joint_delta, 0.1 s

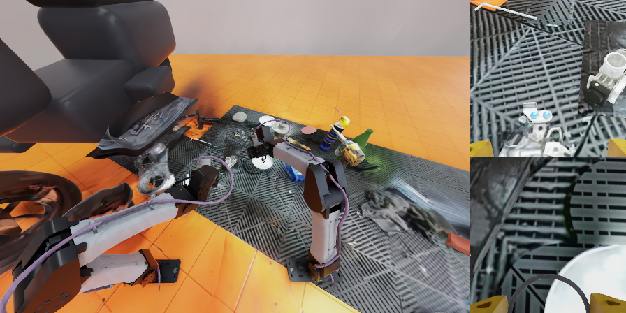R joints 20 124 99 -28 0 0, 526 -121 106, 57 21 -79, 34 -94 -1, 42. L joints -43 83 49 -4 -38 -25, 352 121 173, 88 3 -48, 2 -100 -1, 59. Camera 1 0 700, 64 -1 -77, -1 -100 1

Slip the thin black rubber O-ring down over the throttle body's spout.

R537521561449506505495 L500500500500500500501
